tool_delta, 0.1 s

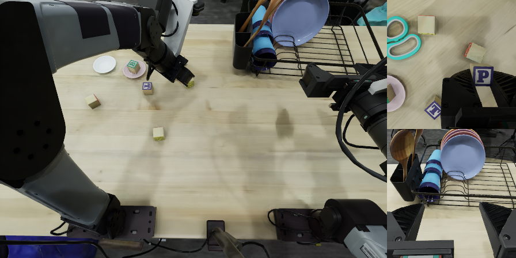R 304 305 284, 0 25 97, 100 0 0, 92. L -38 457 383, 31 90 32, 74 -1 -67, 28. Camera 526, 0 91 41, 100 0 0

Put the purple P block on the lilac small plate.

R500500500500500500501 L493470481503502496493
